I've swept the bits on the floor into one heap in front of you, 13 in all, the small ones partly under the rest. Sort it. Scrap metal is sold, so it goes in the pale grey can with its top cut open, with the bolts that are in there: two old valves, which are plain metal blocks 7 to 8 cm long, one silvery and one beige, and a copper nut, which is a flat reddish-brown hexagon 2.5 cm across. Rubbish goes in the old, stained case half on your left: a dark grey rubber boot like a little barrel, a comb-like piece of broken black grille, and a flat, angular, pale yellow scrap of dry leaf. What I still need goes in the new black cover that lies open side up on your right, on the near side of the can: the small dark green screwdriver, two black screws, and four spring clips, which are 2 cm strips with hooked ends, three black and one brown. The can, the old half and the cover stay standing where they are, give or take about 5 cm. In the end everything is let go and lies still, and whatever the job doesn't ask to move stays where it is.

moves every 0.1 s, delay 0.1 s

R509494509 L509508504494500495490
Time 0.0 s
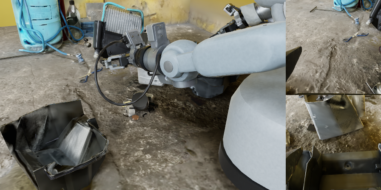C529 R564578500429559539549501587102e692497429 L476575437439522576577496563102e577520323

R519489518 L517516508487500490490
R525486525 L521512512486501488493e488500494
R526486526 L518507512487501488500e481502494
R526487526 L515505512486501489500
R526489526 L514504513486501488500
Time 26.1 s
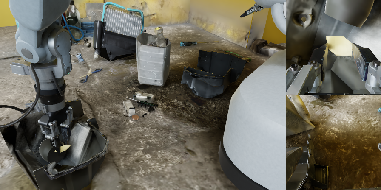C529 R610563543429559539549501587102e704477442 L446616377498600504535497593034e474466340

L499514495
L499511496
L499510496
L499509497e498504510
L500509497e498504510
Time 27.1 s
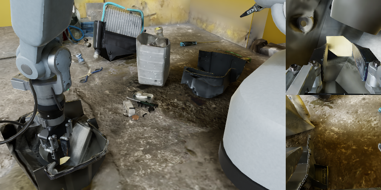C529 R610563543429559539549501587102e704477442 L446624375498600504536497593034e473470345

hold
hold
L500501500499500500514
L500501500499500500513
L501500500500500500510
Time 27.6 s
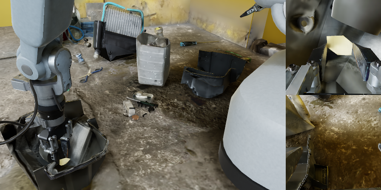C529 R610563543429559539549501587102e704477442 L445624375498600503536498593044e473471345

L501500499
hold
hold
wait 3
L500486500
L500472500
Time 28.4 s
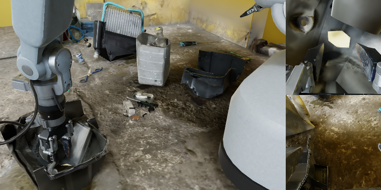C529 R610563543429559539549501587102e704477442 L446622374498600503535498593046e473468343

L502455508
L508446515
L517452531502499500500
L524462542502498501500
L526478545503499502500
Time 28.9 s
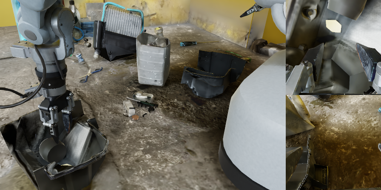C529 R610563543429559539549501587102e704477442 L451602381496600502533500594046e474458335

L523488540503499502500
L522497533501499502500
L522499535502499503500e497511509
L523503533502499503500e498514510
L523505531502498502500
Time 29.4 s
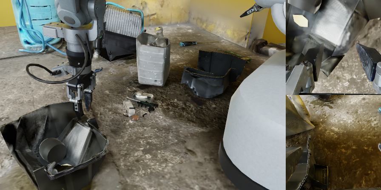C529 R610563543429559539549501587102e704477442 L461600398490599504530499595046e473460339

L523506533501498502500
L522506532501498503500
L523507532502498503500
L522508530501498502500e499520518
L522508530501498502500e501522519
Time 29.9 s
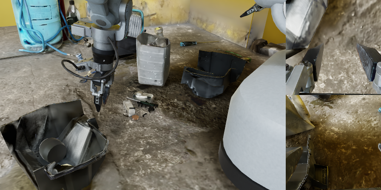C529 R610563543429559539549501587102e704477442 L472603413485599505526499597046e471467350

L521508532502498503500
L520507531501498503500
L521507531501498502500
L520506532501498502500e504522522
L518505528501499502500e506521519
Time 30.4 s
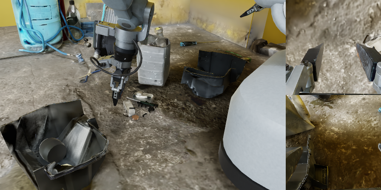C529 R610563543429559539549501587102e704477442 L482607428479598506522499598046e472476361

L512503520
L508502515
L506501514500498501500
L509500516
L507500513
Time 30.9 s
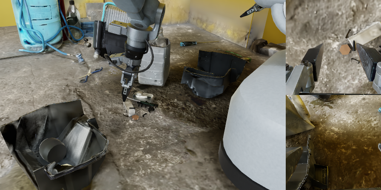C529 R610563543429559539549501587102e704477442 L488608437478597507521498598046e473482368

L504500509
L504500508e503507503
L504500508e503507502
L504500508
L504499508
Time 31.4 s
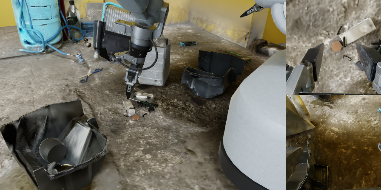C529 R610563543429559539549501587102e704477442 L490608440478597507520498598046e474484370

L503499507
L502499505
L500499502
hold
hold
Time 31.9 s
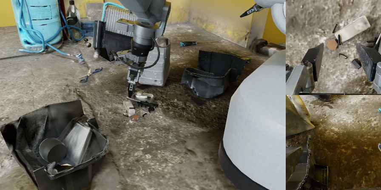C529 R610563543429559539549501587102e704477442 L491608442478597507521498598046e475485372

L499512501499499493472
L500522501498499487472
L494519500498499490479
L495516500498499495494e507515496
L499515501499499496500e509518496
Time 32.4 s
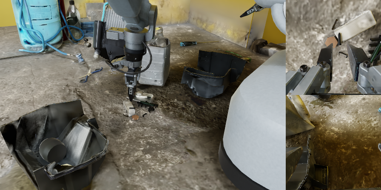C529 R610563543429559539549501587102e704477442 L490614442491600504520498598019e476487372

L502515499499499496500
L499511499
L500509501500500498500
L501508501e506511497
L500508500500500498500e507513495
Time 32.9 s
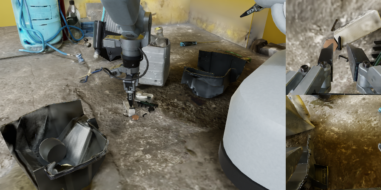C529 R610563543429559539549501587102e704477442 L490620442496600503519498598019e479493372

L501508500
L500507499
L500504501
hold
hold
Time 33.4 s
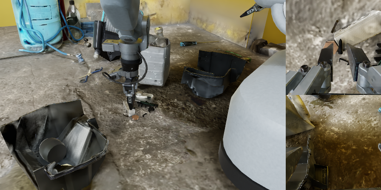C529 R610563543429559539549501587102e704477442 L490622442497600503518498598019e480495371

hold
hold
L501500500500500500481
L501500500500500500481
L501500500500500500489
hold
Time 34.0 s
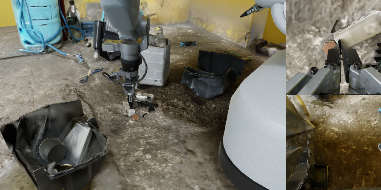C529 R610563543429559539549501587102e704477442 L491622442497600503518498598005e480495371

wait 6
L501485501
L502471501
L511457512502501499496
L521452520503501499496e497495490
L534456528506503498496e502503492
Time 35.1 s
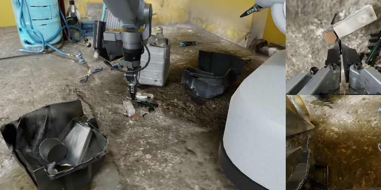C529 R610563543429559539549501587102e704477442 L495608445497600503519498598005e478492369

L540463530508504497496
L537474524508505496496
L531481521507505497496
L527485520507504498496e506509499
L528487521507504497496e507512499
